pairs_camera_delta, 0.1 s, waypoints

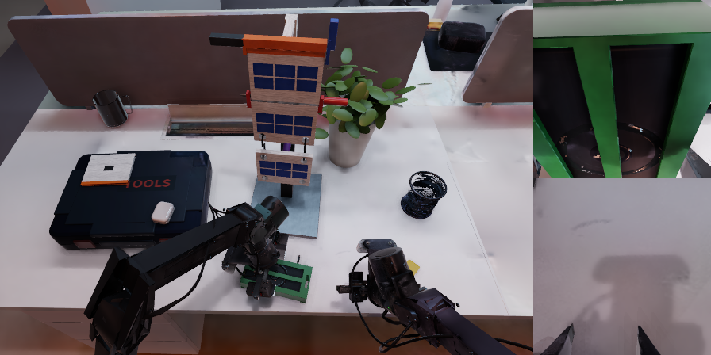R 220 233 774, -8 8 99, 100 1 8, 36. L 22 229 811, 29 65 71, 26 -76 59, 78. Camera 815, -3 -61 -79

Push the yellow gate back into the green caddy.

R: position x=+15 y=+1 z=+0 rotation rx=-0.6 ry=+6.7 rz=+4.5 grip=-1 | L: position x=+0 y=+0 z=+0 rotation rx=-0.3 ry=+0.5 rz=+0.0 grip=-41
